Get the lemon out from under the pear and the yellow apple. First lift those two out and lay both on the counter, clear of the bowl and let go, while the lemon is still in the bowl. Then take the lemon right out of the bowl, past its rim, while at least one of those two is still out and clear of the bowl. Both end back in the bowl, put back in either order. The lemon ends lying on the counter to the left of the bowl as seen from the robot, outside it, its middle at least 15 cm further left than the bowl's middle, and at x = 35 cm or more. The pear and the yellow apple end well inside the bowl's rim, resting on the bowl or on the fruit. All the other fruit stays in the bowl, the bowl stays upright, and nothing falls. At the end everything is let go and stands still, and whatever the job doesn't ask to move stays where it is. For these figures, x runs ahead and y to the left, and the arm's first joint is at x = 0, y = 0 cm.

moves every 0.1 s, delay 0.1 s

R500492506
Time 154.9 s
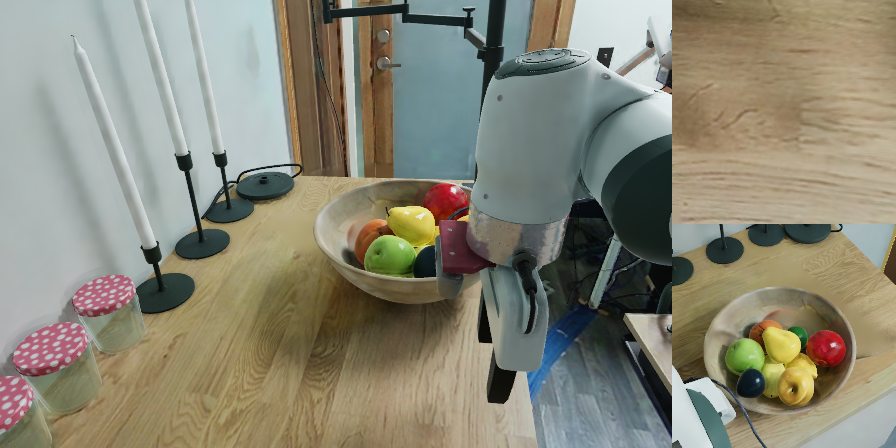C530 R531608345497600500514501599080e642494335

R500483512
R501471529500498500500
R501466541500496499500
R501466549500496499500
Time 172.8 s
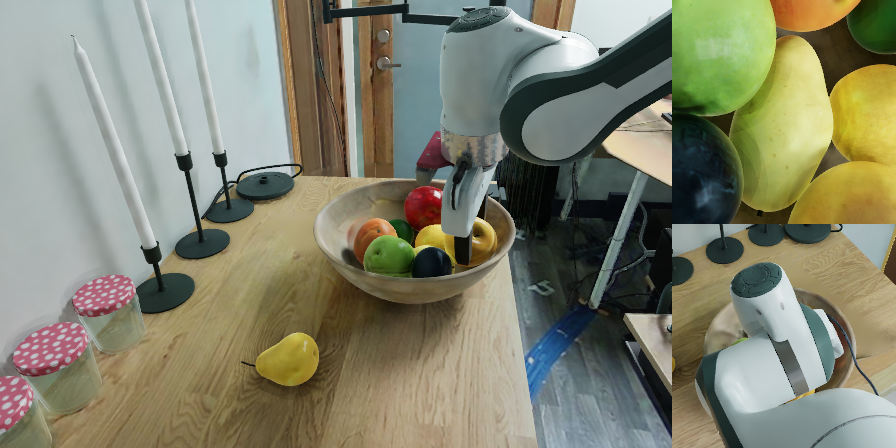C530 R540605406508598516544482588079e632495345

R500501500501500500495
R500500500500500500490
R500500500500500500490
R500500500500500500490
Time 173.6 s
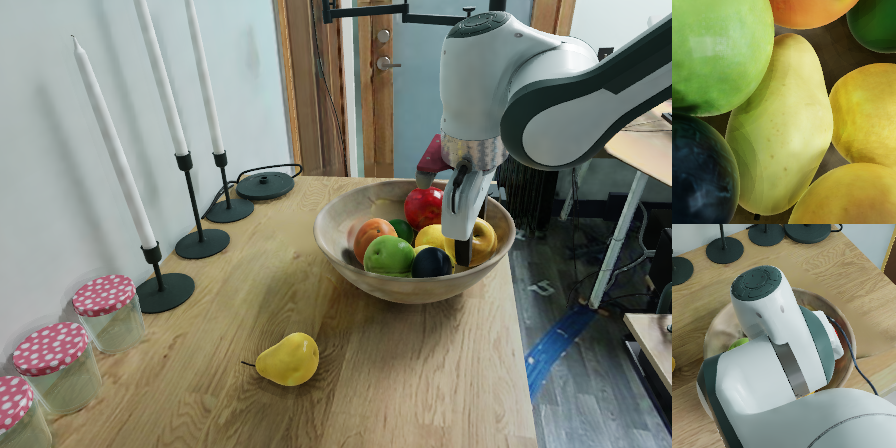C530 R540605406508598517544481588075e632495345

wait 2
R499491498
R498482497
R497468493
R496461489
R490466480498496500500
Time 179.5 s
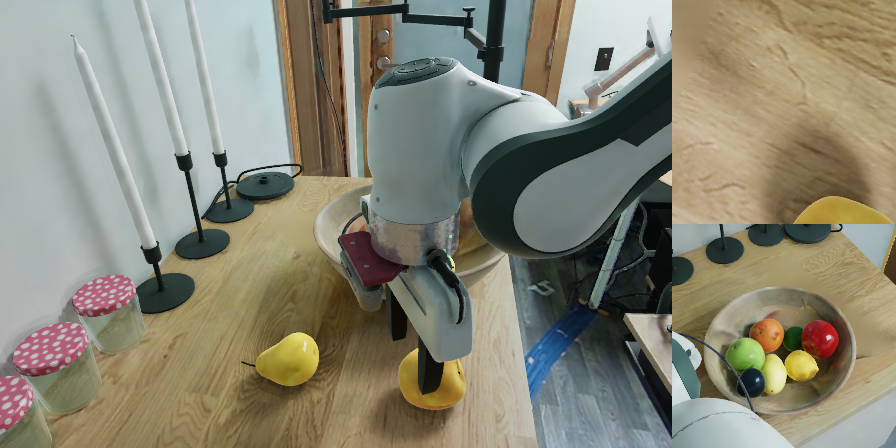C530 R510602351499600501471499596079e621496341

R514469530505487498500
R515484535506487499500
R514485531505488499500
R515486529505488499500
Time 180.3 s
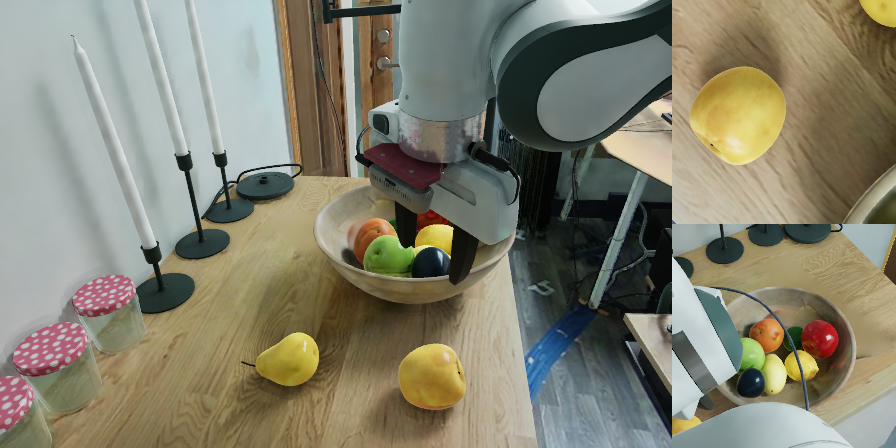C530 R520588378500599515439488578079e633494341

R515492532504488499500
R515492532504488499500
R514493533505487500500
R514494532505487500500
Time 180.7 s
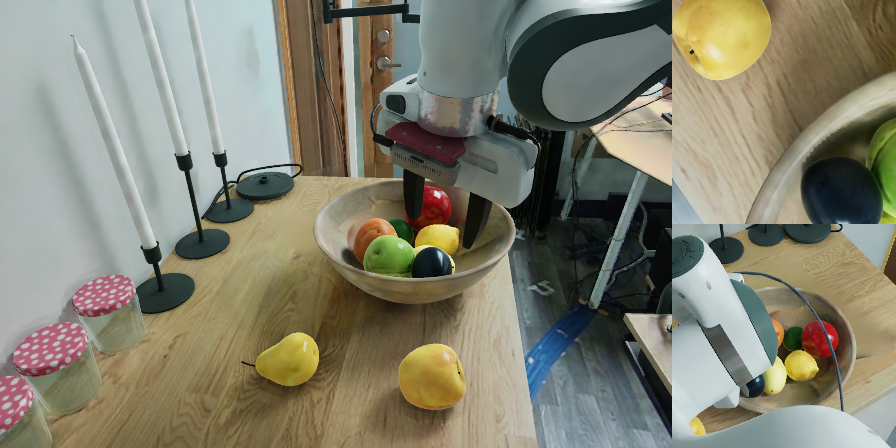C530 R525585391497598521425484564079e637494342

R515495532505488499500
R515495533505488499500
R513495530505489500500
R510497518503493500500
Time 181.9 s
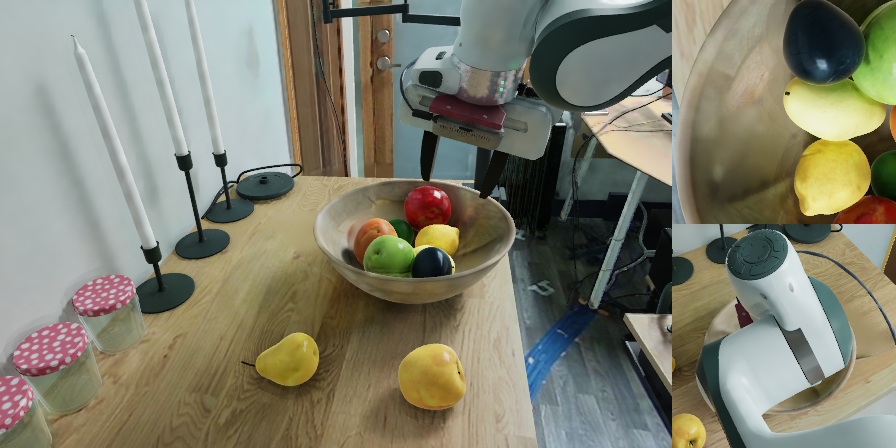C530 R534582414492595530411480540079e643494343

R503499505
R503499505501499500500
R503498507
R503499507
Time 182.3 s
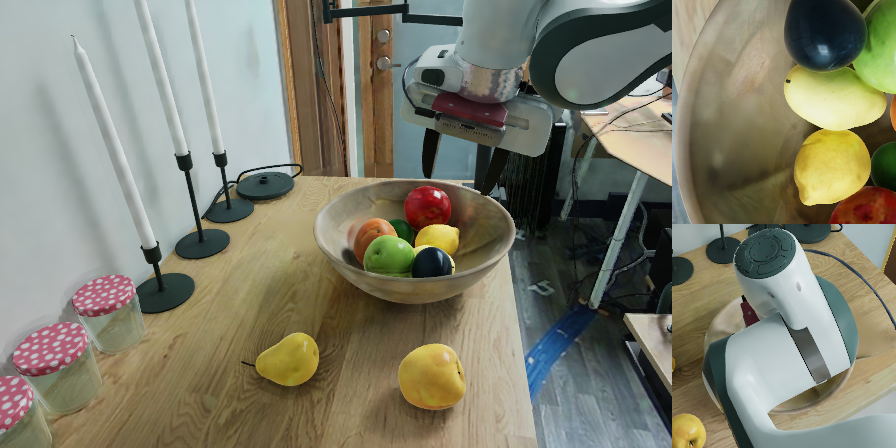C530 R535581416491595530410479539079e643494343

R502499504
R501499502
hold
hold
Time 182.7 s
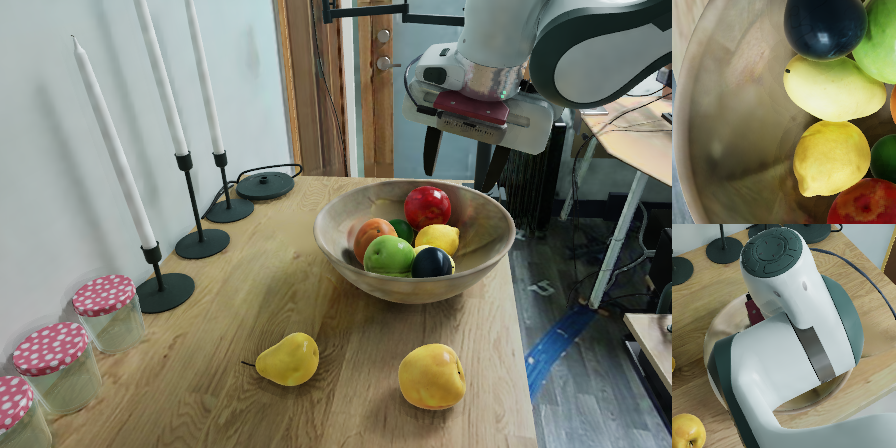C530 R536581417491595530410479539079e642494343

R497508498
R494518496499500500500
R490529495
R489533496498500501500
R491533500
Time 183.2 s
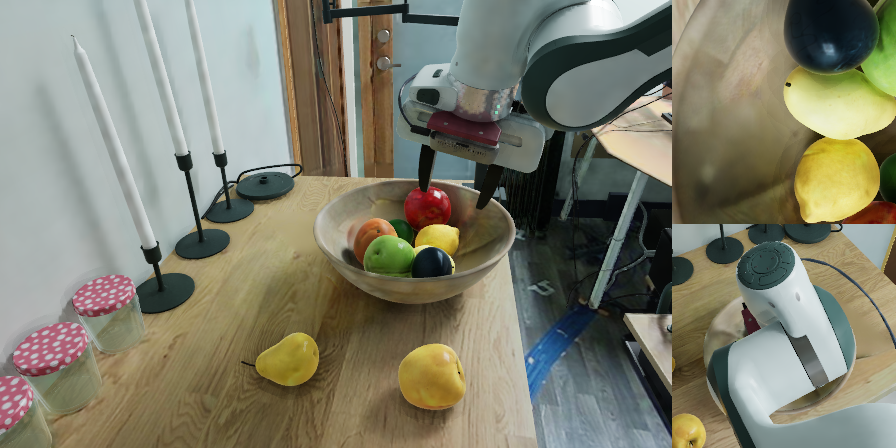C530 R533591416491595529410480539079e638494345

R494531503498500502500
R497519504
R499512503
R500509503
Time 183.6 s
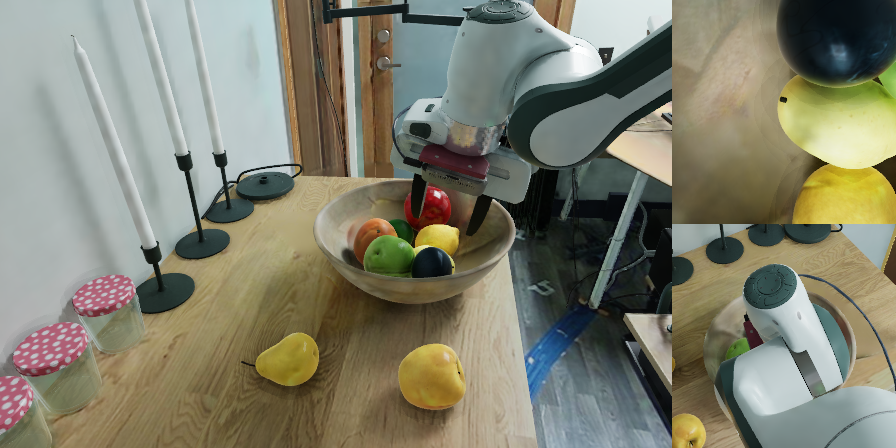C530 R531600417490596527410479539079e632495347

R499514504
R498516505
R498513504
R499510503
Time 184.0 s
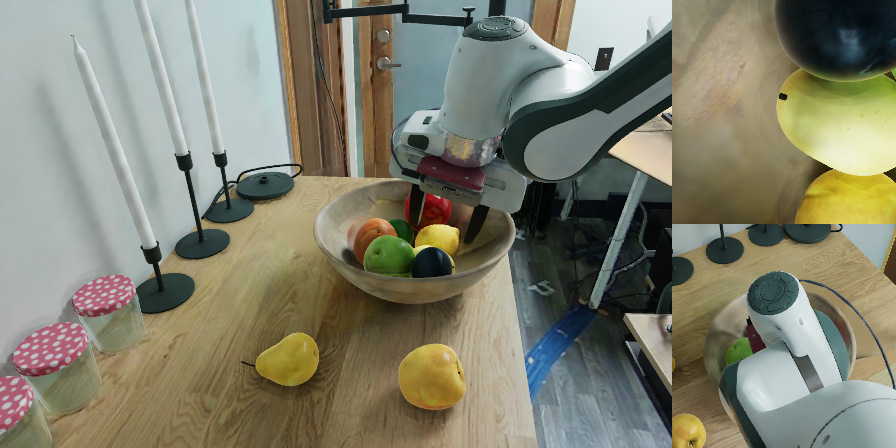C530 R530606418490596527410479539079e629495348

R500508503
R500505502
R500504502
R500505502
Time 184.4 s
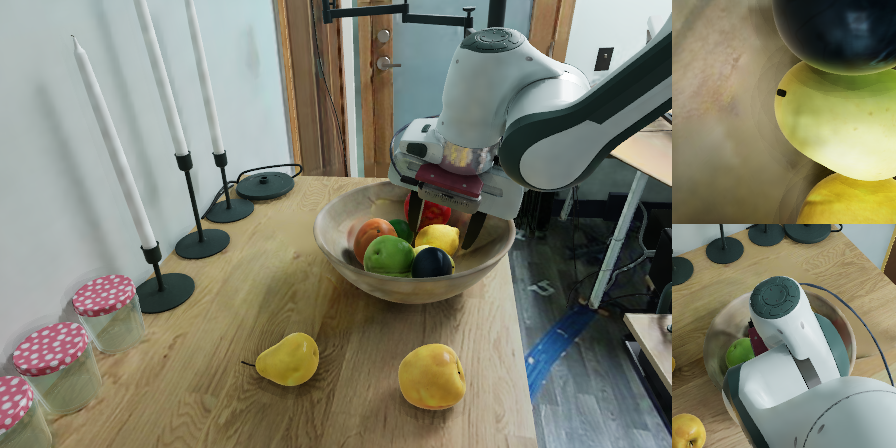C530 R530608419490596527410479539079e627496349

R500508503
R500508503
R500504502500500500495
R500501501500500500495
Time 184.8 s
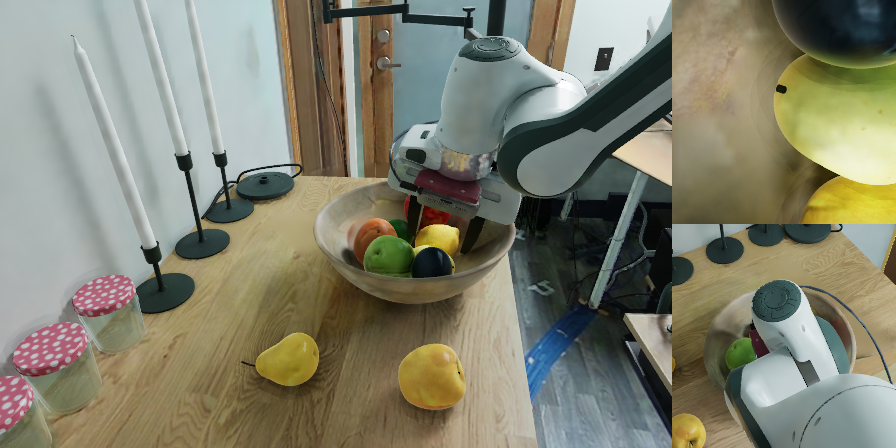C530 R530611420490596527410479539077e625496350

R500499500500500500490
R500500500500500500490
R501500500500500500490
R501500500500500500490
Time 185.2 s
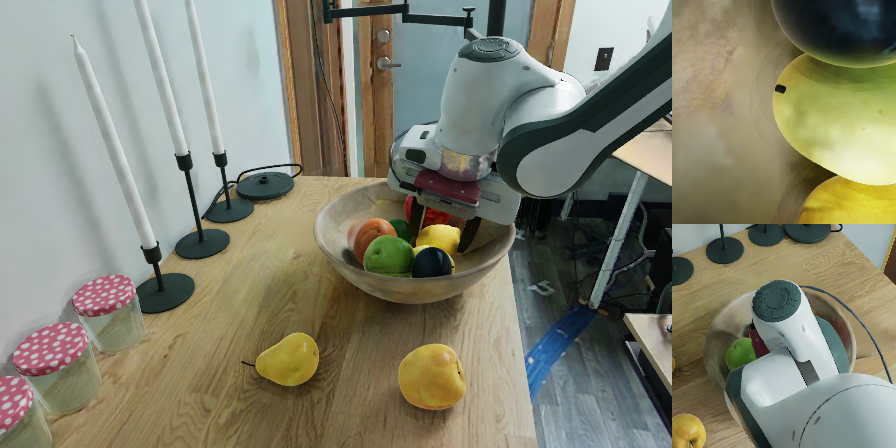C530 R530611420490596527410479539068e625496350

R501500500500500500490
R500500500500500500490
R500500500500500500495
R500500500500500500495
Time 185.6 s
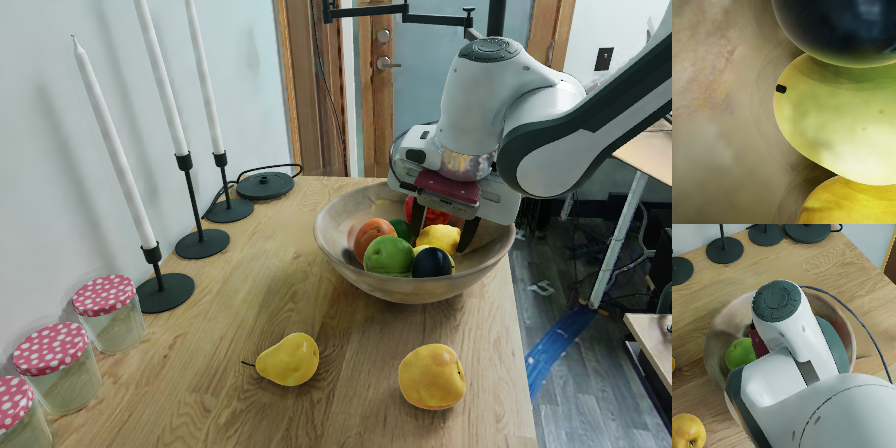C530 R530611420490596527410479539066e625496350

R500500500500500500495
R500500500500500500505
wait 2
R501491498
R502483495
R504467490
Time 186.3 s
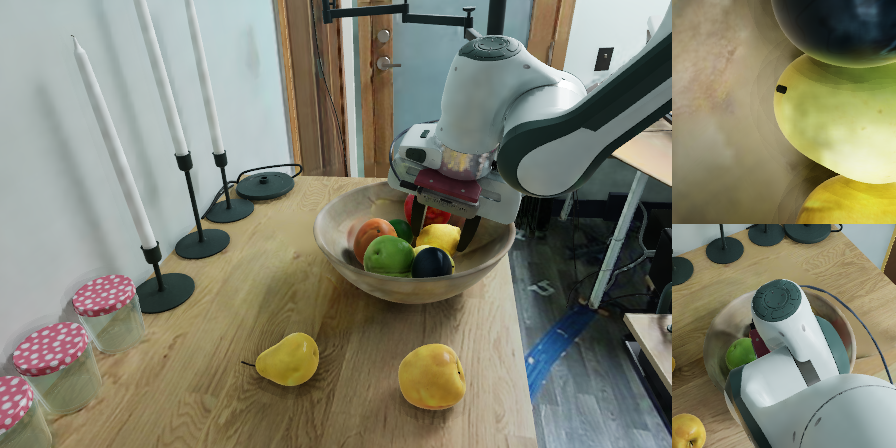C530 R530608419490596527410479539066e628496349

R504460487
R500456479499501499500
R496458473498503499500
R491470469498505500500
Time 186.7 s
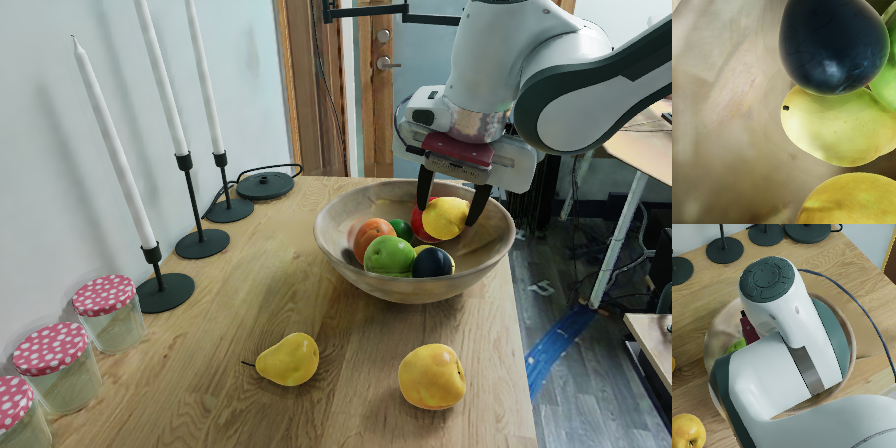C530 R531591412491596527411480541066e637494345

R490480470498506500500
R488490470497506500500
R486490469497506500500
R485492469497506500500
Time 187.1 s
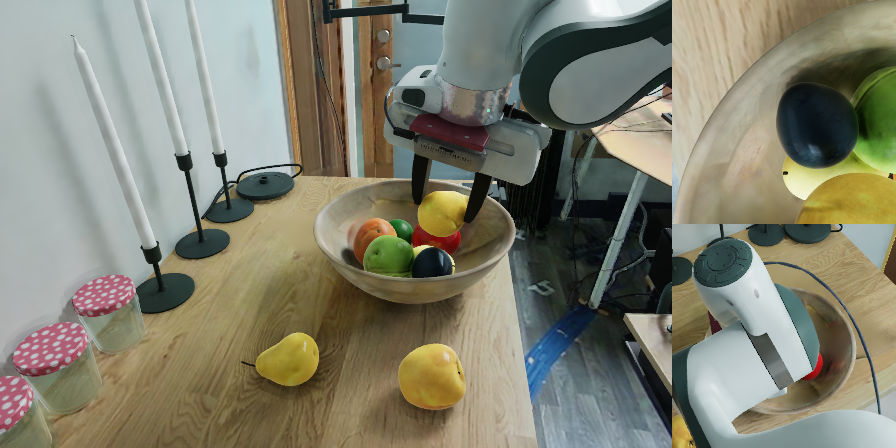C530 R526584399492597524415481549066e639494342

R486495469497506499500
R484497469496506499500
R484496469497506500500
R484498469497506500500
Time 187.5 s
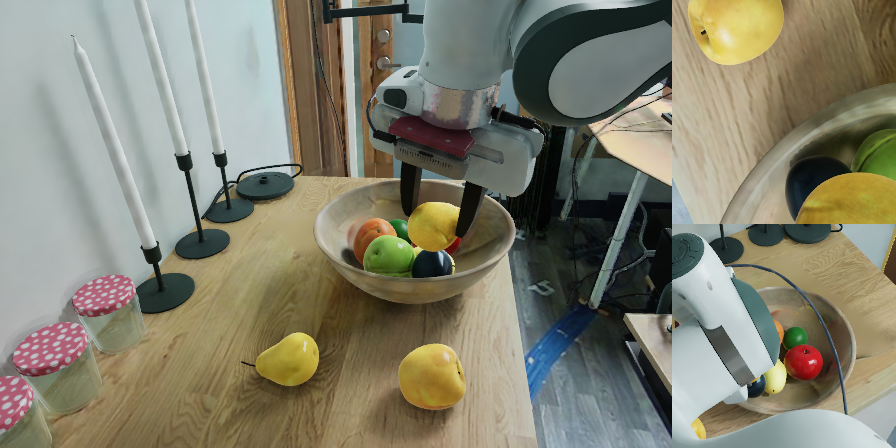C530 R521583386495598520419484557066e636494342

R485500468497507500500
R483501469497507500500
R482501470497506500500
R484502469497506500500
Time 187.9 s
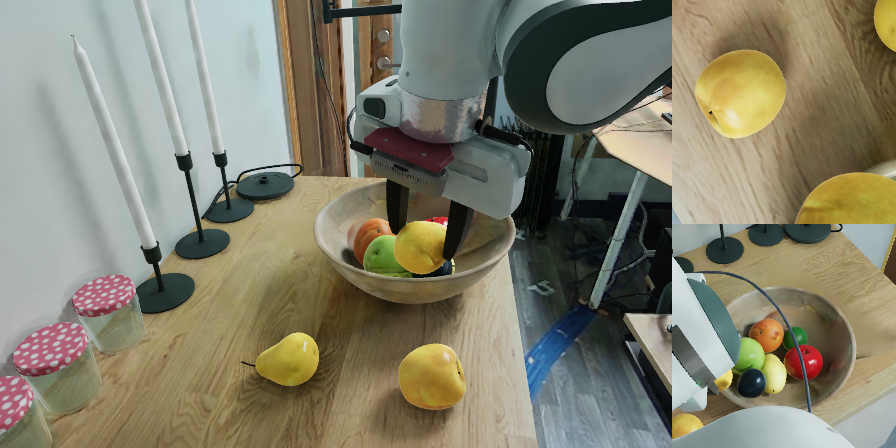C530 R515583373496598517425486565066e632494341

R484503469497506499500
R484504469497506499500
R483505469496506500500
R483506470497506500500
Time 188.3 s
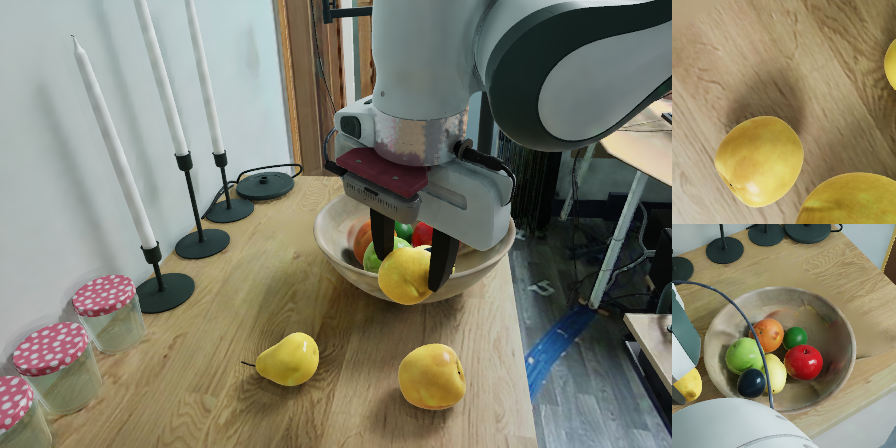C530 R509585360498599513431489571066e626495341

R484507470497506500500
R483508469497507500500
R483509470497507500500
R484510471497506500500
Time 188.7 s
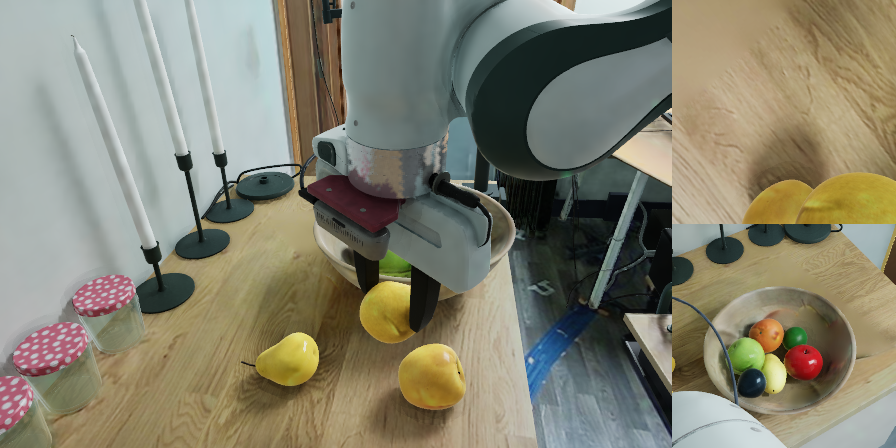C530 R503588348499600509438492578066e620496340

R483512470497506500500
R484514472497506500500
R484515472497506500500
R485518473497506500500
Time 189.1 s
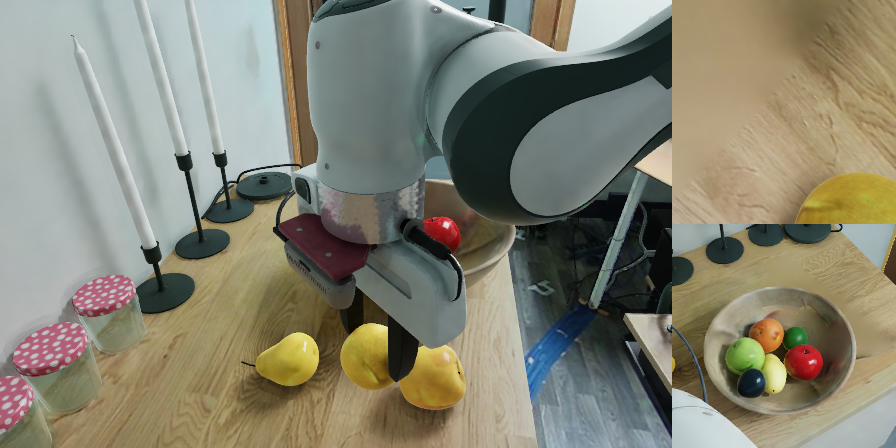C530 R497594336499600505445496583066e613498339

R485519474497506500500
R487523478497506500500
R488524481497505500500
R493516489
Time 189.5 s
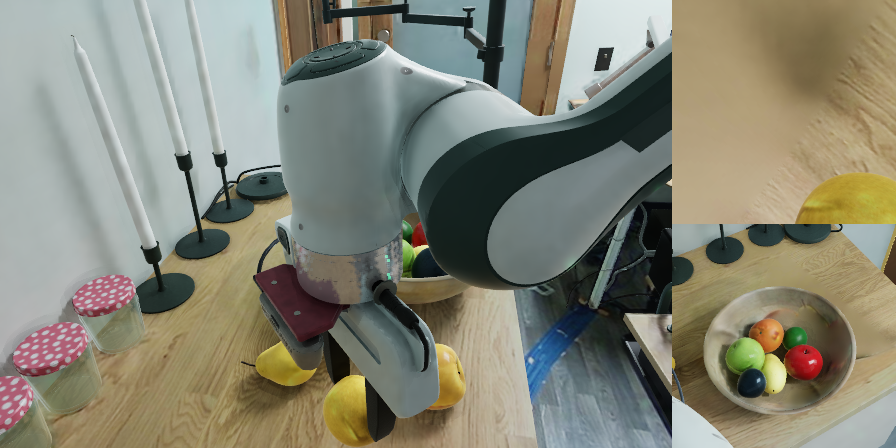C530 R492603327500600501452499588066e606501339

R495511493
R497508495
R497513495500501500500
R497516496
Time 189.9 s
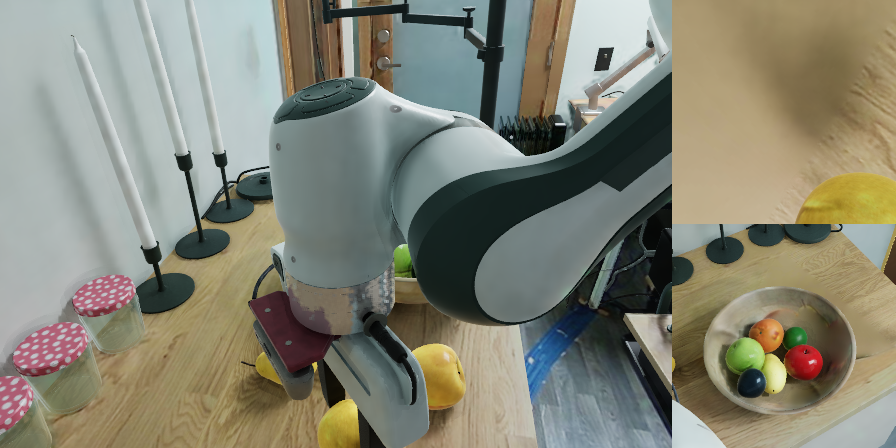C530 R491608325500600500453500588066e603502339

R498509498
R499507499
R500507499
R500510499
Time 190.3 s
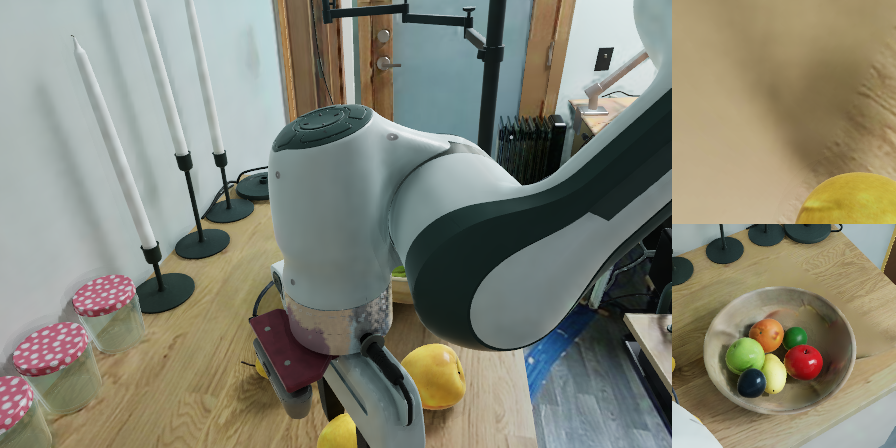C530 R491611325500600500453500588066e601503339

R499507499
R499505499
R499505499
R499508499
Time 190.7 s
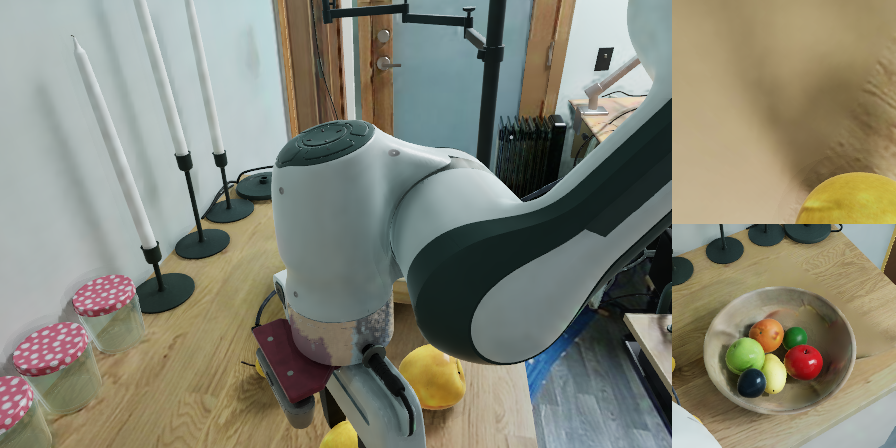C530 R491614325500600500453500588066e600504339

R499508499
R499504499500501500514
R499501500500501500514
R499500500500500500509
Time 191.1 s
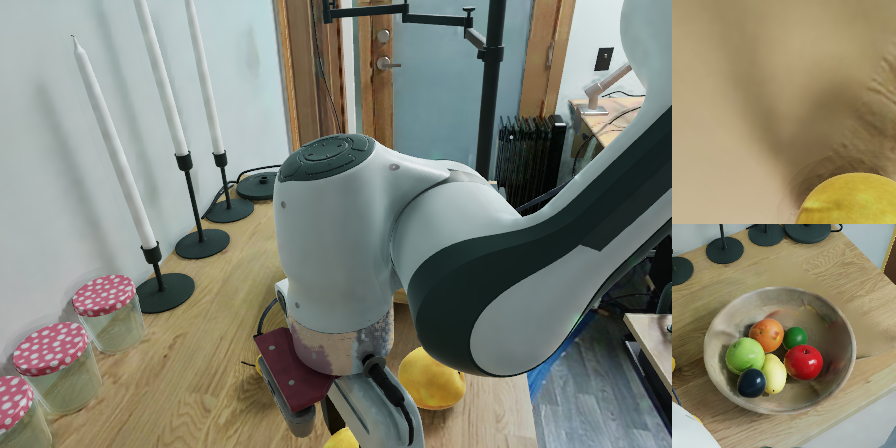C530 R491616324500600500453500588078e599504339

hold
hold
hold
hold
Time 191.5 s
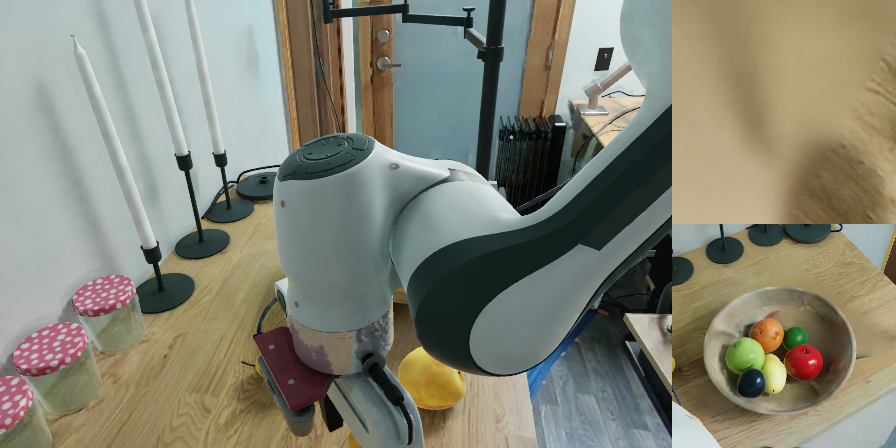C530 R491616325500600500453500588078e599504339

hold
hold
hold
hold
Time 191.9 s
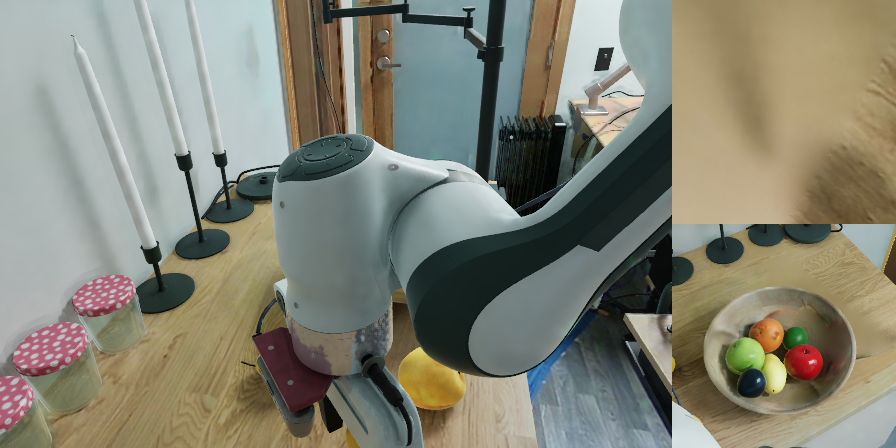C530 R491616324500600500453500588078e600504339

R500491500
R500483500
R508471504500504500500
R517466509500508500500
R524471514500511500500
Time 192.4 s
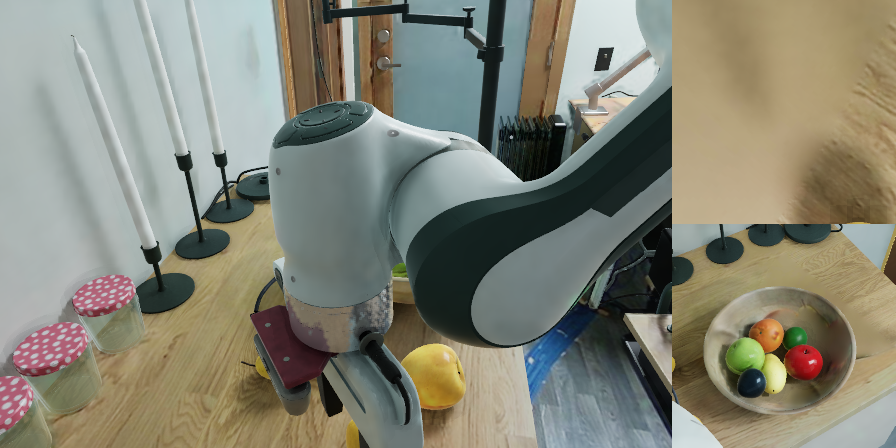C530 R493606326500600500458500591078e605502339

R526480515500514500500
R526488515500514500500
R525487514500513501500
R526486514499514501500
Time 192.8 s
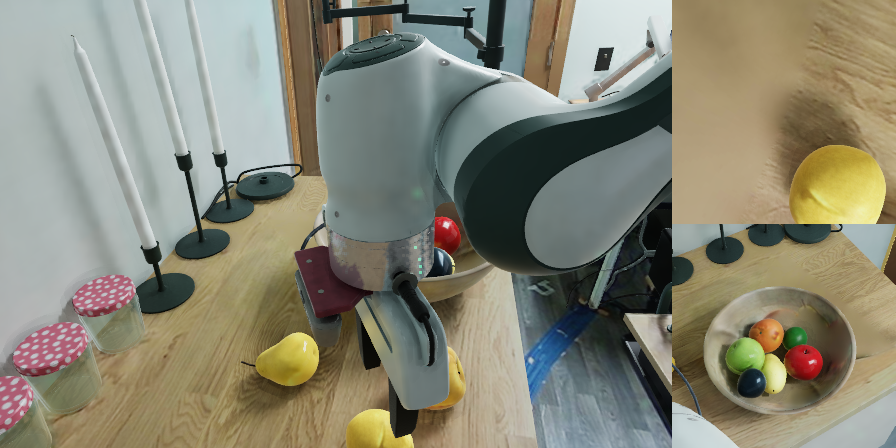C530 R502599333500600501477499597078e616497339

R527487515500514500500
R526489516500513500500
R524489515500513500500
R516493509500508500500
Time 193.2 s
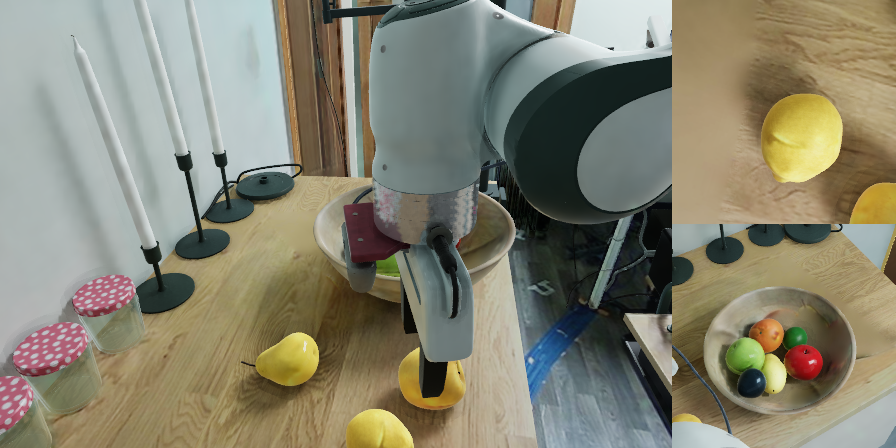C530 R513593340500600500499500600078e627495339

R512496505500505500500
R509498504500505500500
R513496507500506500500
R514494508500506501500
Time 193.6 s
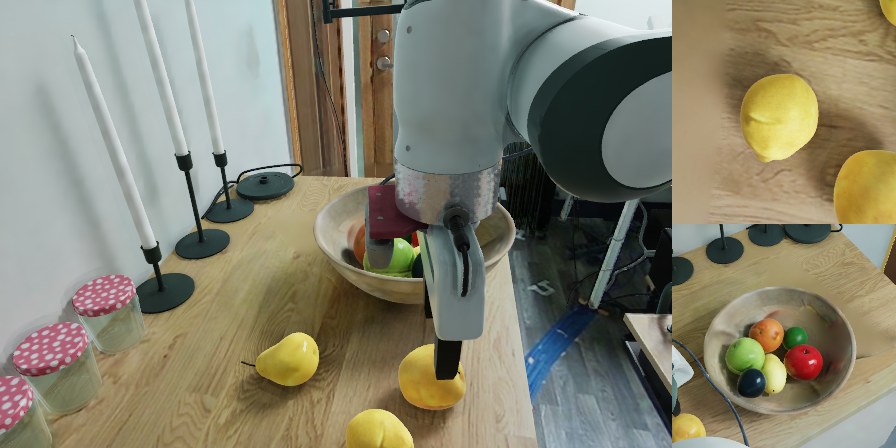C530 R516592342500600501506499600078e631494339

R508497504500503501500
R507498503500502500500
R507498503500503500500
R508497505500504500500
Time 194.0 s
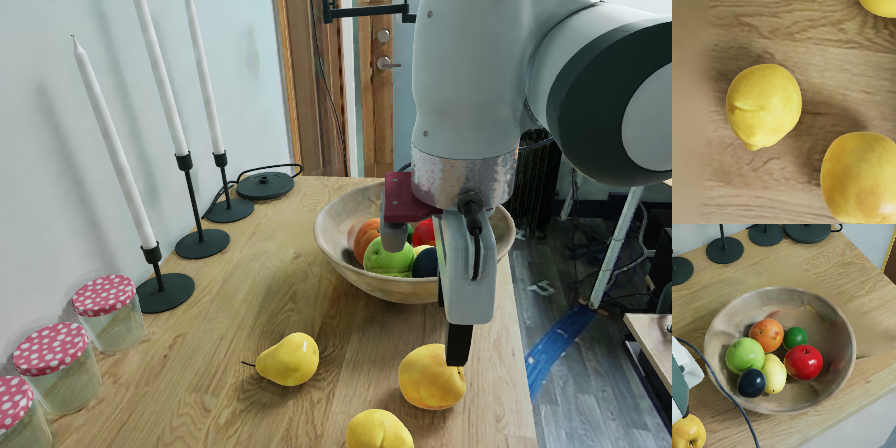C530 R519590344500600501511499599078e635494338

R506498503
R505499502
R506499502
R508497504
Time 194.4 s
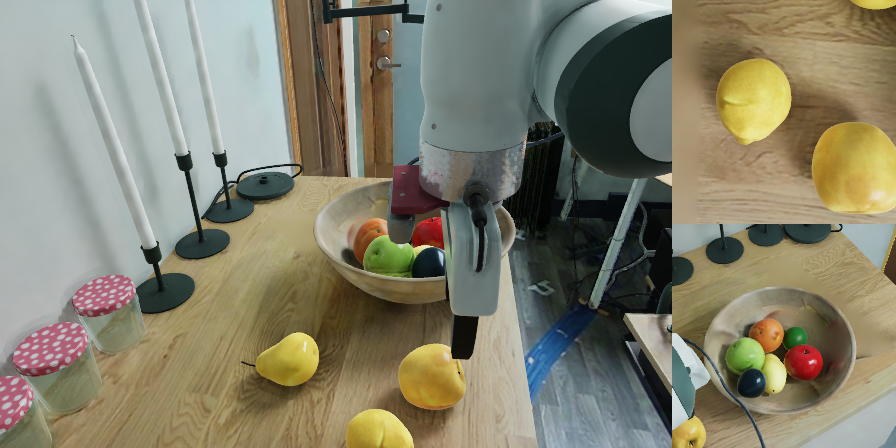C530 R521589345500600501513499599078e637494338

R508497504500501500500
R505499502
hold
hold
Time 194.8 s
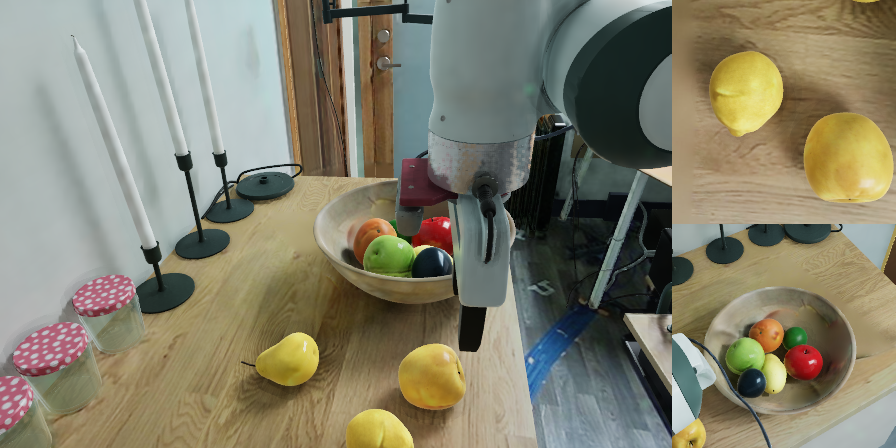C530 R523589346500600501513499599078e638494338

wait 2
R495508503500498500500
R490517506501496500500
R484528510502493500500
R483532511503492500500
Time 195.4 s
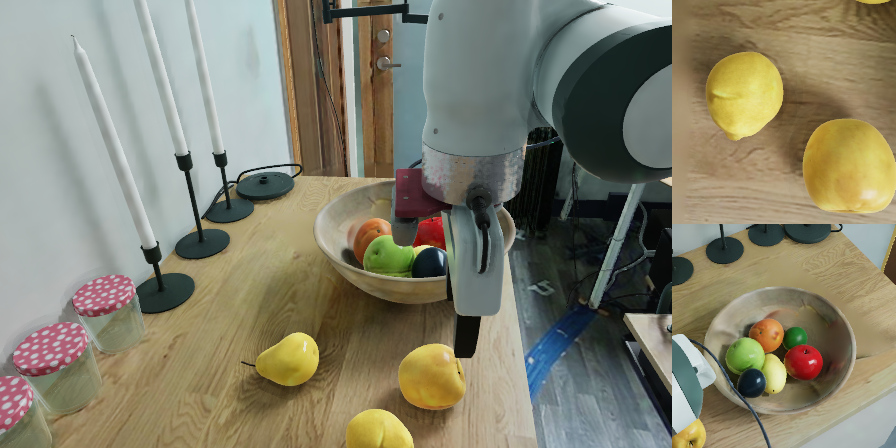C530 R520595348500600502508498600078e634494339

R488532509503492500500
R493531507503493500500
R496520504502496500500
R498513502
